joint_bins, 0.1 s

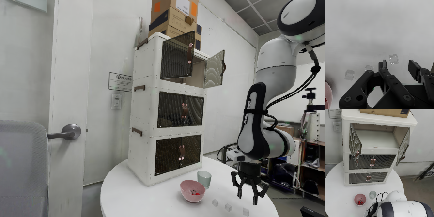R joints -5 30 -1 -152 15 182 -124, 376 -71 67, 0 0 -100, -98 -22 0, 47. Camera 148 564 442, 82 -57 -2, -57 -82 7

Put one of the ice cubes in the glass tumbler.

126 132 129 130 127 130 123 134
